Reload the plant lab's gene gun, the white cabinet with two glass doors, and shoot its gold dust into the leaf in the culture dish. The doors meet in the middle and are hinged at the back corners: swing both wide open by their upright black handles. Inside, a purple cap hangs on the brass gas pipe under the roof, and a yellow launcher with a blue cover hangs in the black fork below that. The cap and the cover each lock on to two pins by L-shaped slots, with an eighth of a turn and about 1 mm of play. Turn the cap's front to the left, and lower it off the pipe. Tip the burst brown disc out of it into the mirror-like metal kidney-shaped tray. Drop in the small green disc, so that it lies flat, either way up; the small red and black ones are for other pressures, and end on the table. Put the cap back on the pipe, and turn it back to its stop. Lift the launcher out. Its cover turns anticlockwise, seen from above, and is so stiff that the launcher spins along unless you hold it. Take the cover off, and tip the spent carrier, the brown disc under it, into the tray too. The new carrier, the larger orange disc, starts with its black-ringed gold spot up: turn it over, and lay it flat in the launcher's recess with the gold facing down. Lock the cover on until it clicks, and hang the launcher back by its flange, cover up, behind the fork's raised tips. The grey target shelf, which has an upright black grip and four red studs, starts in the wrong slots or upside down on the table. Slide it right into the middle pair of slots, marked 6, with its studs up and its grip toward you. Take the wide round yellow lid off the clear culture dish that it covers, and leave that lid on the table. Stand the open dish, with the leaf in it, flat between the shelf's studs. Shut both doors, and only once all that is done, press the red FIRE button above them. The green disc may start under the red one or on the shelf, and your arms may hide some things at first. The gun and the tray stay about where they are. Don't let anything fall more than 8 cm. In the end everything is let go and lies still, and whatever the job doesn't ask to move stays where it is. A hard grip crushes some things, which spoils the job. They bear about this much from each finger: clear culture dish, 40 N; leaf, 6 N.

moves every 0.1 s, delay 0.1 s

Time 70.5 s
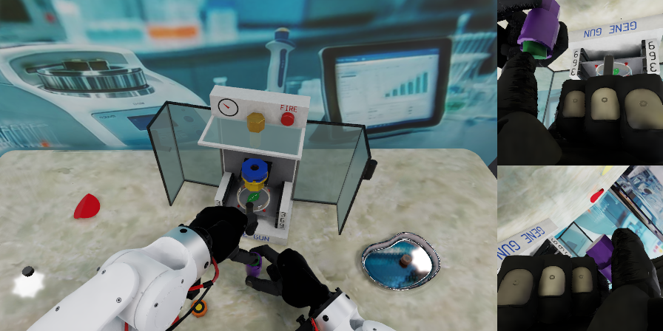C546 R498656323402515510490498401023e593615235 L496641329562579506491500600038e405622241

L498502499
L498501499
hold
hold
hold
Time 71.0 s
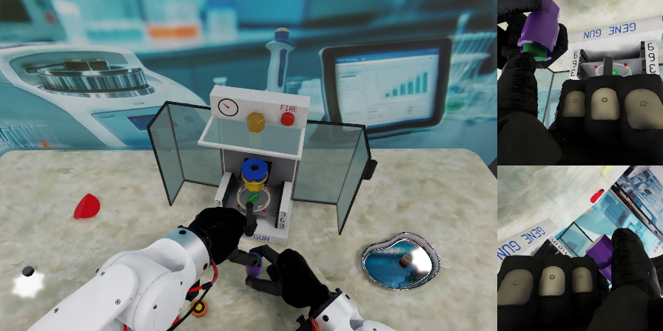C546 R498656323402515510490498401023e593615235 L496641329561579506491500600038e404622241

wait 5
L500501500
L500502499
L500502498
L499503497
L500502498
hold
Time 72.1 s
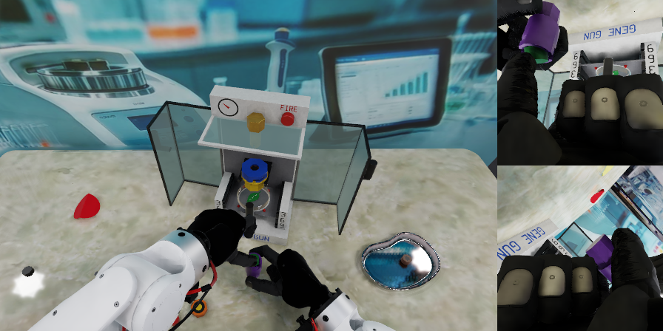C546 R498656323402515510490498401023e593615235 L496641328562579506491500600038e404622240

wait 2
L500498501
L500495502
L501495506
L501495509
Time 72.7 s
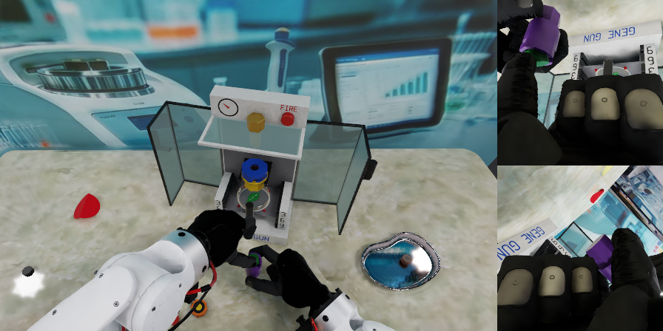C546 R498655323402515510490498401023e593615235 L496641328561579505492501600038e404622241

L501496508
R499502498 L500499507
R498501498 L500501507
R498500498 L499501505
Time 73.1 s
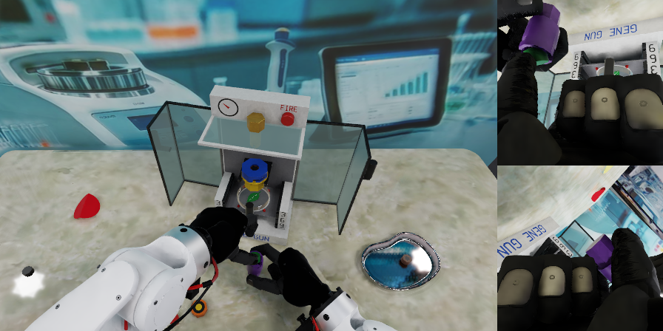C546 R499656324402515511489498401023e593615235 L496642329561579504492501600038e405622242

R497499498 L498500502
R497499497 L497499501
R497499497 L497499500
R498499498 L497499501
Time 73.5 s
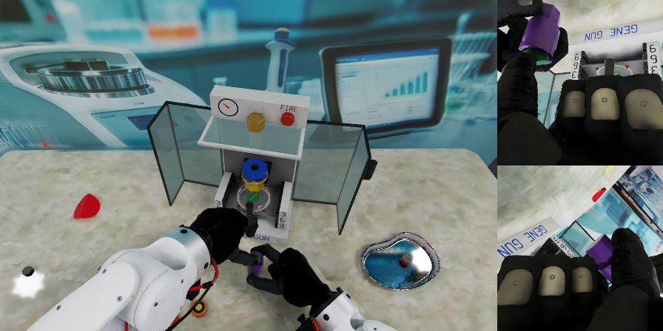C546 R499656324402515511489498401023e593615235 L496642329561579504492501600038e405622241

R498499499 L498499502
L498499502
L498499502
L498499502
L499499503
L499499503
L499499503
L498495500500500500500
L498492498
L492489499
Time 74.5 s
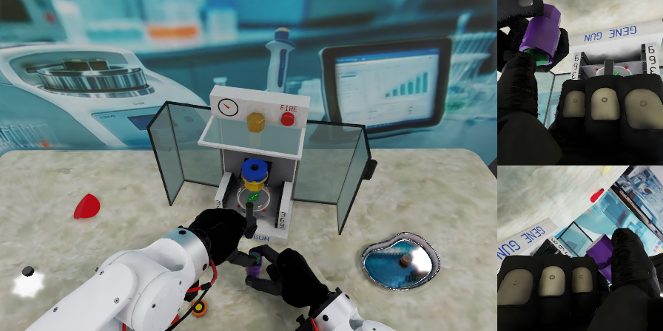C546 R498655323401514510490498401023e593615235 L495641328561579504492501600038e403621241

R502502501 L486488499
R503503501 L473491501
R503503501 L465493502
R502502501 L456504506
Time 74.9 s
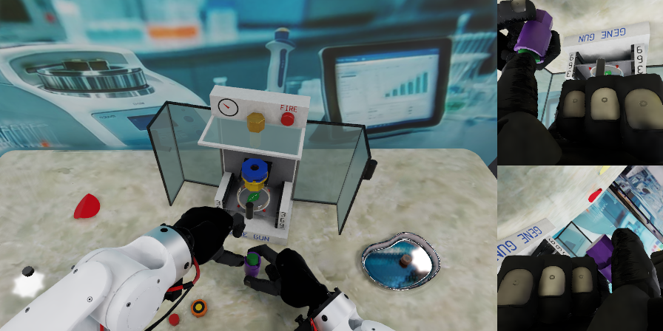C546 R497655323401514509490498400023e593615235 L486639327561579503493502600038e397617237

R502502501 L453513507
R503503502500501496490 L451525507
R503505503501502493490 L453530508
R503506503502503490490 L465535506500500501500
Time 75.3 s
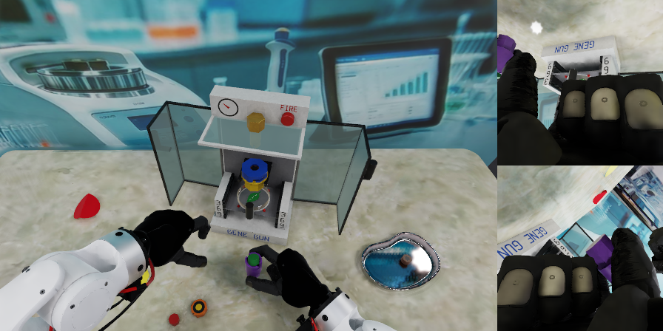C546 R499657324403520511488499401023e593615235 L468647330562579504493500600038e388611231

R504509504503504487490 L476538504
R505511504503505484490 L489538502
R505511504503506483490 L496537501
R504510503503506483490 L501525500
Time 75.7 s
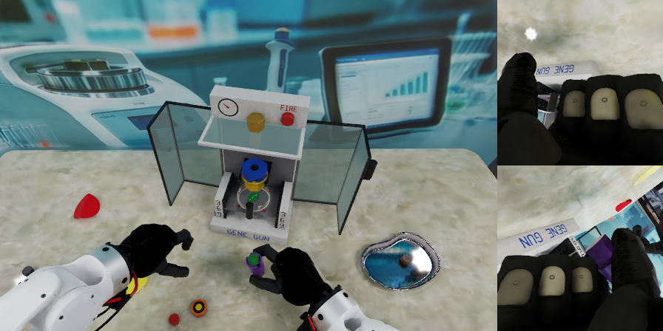C546 R501662327411541520481508402023e594614235 L462662330561579504493500600038e387610228

R504511503503505483490 L501515501
R503511503503505483490 L501504503
R503511504503506482490 L501500502
R502509504503506483490 L501497503
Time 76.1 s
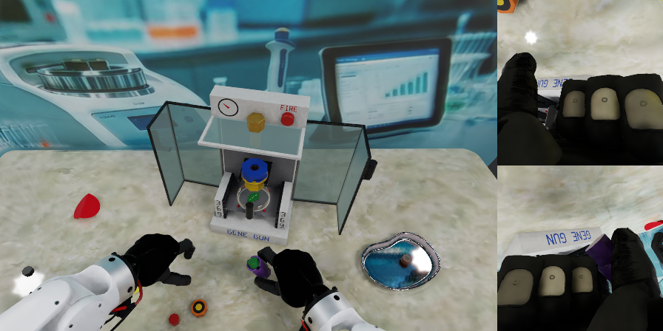C546 R504668329428563530476518405023e594614235 L461667330561579503493501600038e389612228

R502509504503505484490 L501497502
R502510504503505483490 L501497502
R502511505503505482490 L501497502
R501509504502504483490 L501498502
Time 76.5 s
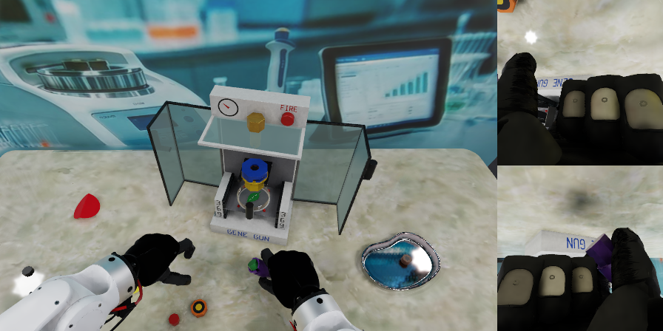C546 R507672331450577538474529408023e591616238 L461666330561579504493501600038e389612228

R502509504502504482490 L501498501
R501507503502503482490
R499505501501501482490
R500503501500500481490
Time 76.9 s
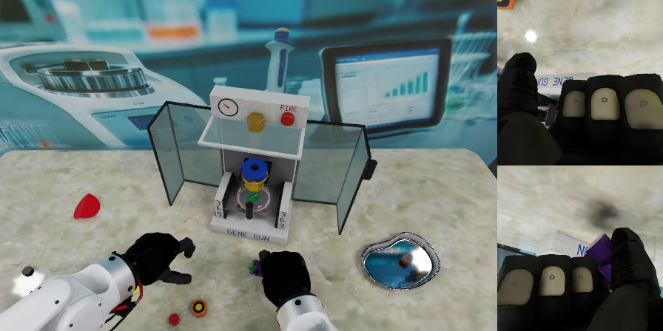C546 R509676332475587542479538410023e588618244 L462666330561579504493500600038e389612228

R500501501500500481490e488506508
R499500501500499482490e485509501
R500503498499501482490
R501503499499501481490
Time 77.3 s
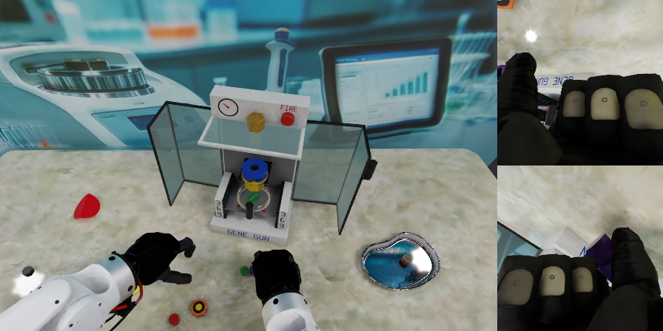C546 R510676332501591542490542410023e583619249 L462666331561579504493500600038e389612228

R498501499499499482490
R498499500500499482490e482508503
R498497500500500481490e479509501
R497497498499501481490
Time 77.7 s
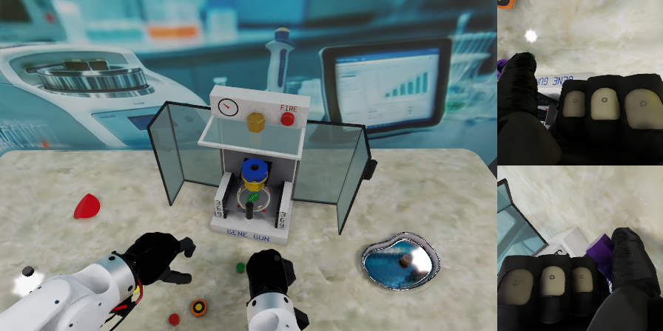C546 R510676332526587542503543410023e576621253 L462666331561579504493500600038e389612228

R495496499499500481490
R494494500499500481490
R495493501500500481490
R495494501500499481490
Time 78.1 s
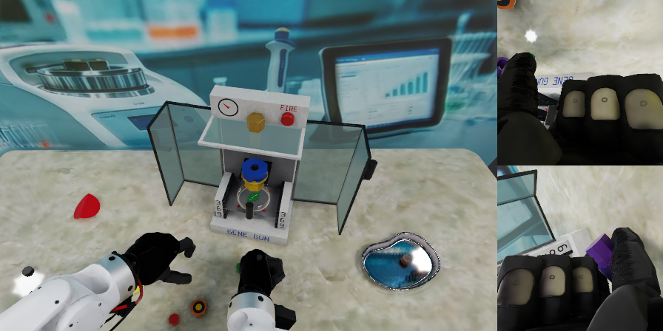C546 R509673332550576541514539409023e567623255 L462666330561579504493500600038e389612228

R495494500500500481490
R495494500500500482490e476506496
R495494500500500482490e476507492
R498500498498501488490
